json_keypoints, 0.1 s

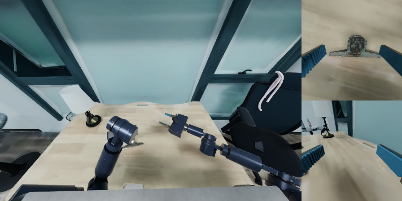R 546 -99 155, 56 81 -14, 82 -57 -1, 91. L 430 170 105, 27 6 -96, 25 -97 1, 92. Base. Camera 147 0 695, 75 0 -66, -2 -100 -2
{"right": {"points": [478.2, -196.4, 172.2, 500.6, -67.2, 155.6, 591.3, -130.4, 154.6]}, "left": {"points": [397.4, 163.0, 220.5, 443.4, 115.9, 105.6, 415.9, 224.4, 104.6]}, "base": [0.0, 0.0, 0.000]}

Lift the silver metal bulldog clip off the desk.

{"right": {"points": [478.3, -196.5, 172.1, 500.3, -67.1, 155.4, 591.8, -130.9, 154.4]}, "left": {"points": [399.4, 156.8, 210.1, 442.6, 110.4, 94.1, 415.5, 218.3, 94.1]}}
